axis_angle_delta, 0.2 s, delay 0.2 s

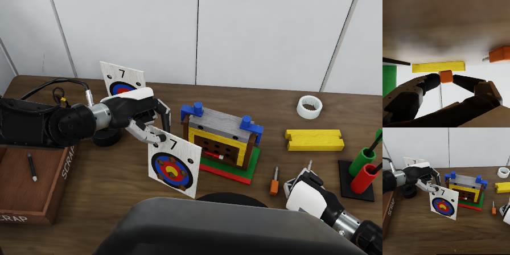R 437 -250 38, 88 -18 -44, 22 97 4, 16, tips -5 125 180, -4 159 176, -14 122 115, -33 124 111, -52 128 109. L 433 91 216, -28 -68 -68, 93 -36 -2, 4, tips 9 133 173, 7 155 171, 17 123 114, 36 124 110, 55 128 108. Camera -3 21 815, 61 2 -79, 4 -100 0

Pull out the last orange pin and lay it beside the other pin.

right position: 0.0 -0.1 -2.4; rotation: 0.87 -0.36 0.33 0.7; gripper: 0.0; thumb: 0.0 0.0 0.0; index: 0.0 0.0 0.0; middle: 0.0 0.0 0.0
left position: -2.1 10.7 1.7; rotation: 0.79 -0.13 -0.59 20.4; gripper: 0.0; thumb: 0.0 0.0 0.0; index: 0.0 0.0 0.0
